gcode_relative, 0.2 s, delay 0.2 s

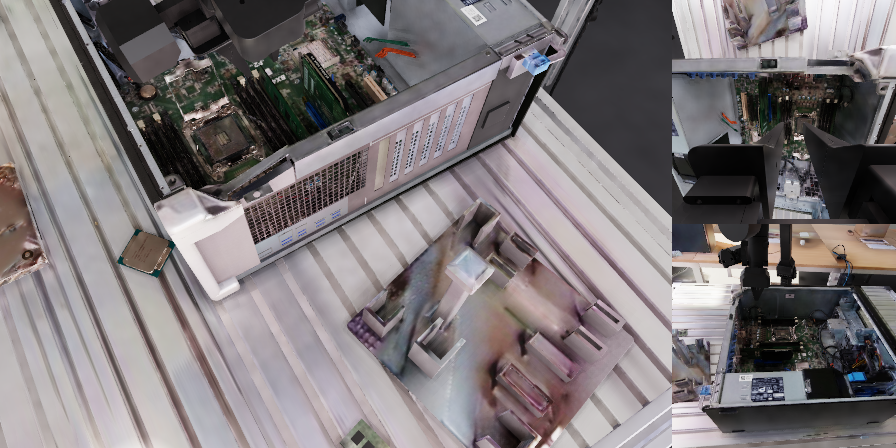R 368 47 222, 14 2 -99, -88 -46 -13, 22. Camera 411 -284 554, 3 45 -89, 100 -7 0

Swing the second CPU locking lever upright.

G91 G1 X-3.4 Y11.6 Z-41.0 A-0.4 B2.7 C-0.1 S21.9
